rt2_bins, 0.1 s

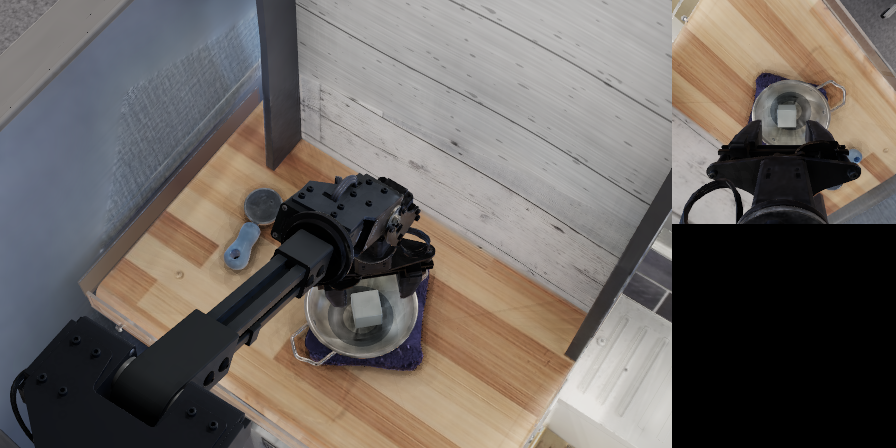R 310 17 85, 6 0 -100, -69 72 -4, 44. Camera 16 -155 858, 37 26 -89, 58 -82 0

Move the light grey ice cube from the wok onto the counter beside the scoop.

0 128 128 128 128 128 128 44
